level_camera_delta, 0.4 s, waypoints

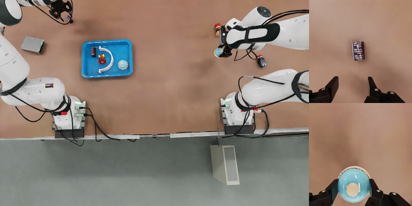R 411 996 559, -18 98 1, 3 0 100, 58. L -588 1009 819, -3 100 2, 83 1 56, 56. Camera 1104, 0 97 23, 100 0 0

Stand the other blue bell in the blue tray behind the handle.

R331499513500517499461 L476507545498492497499
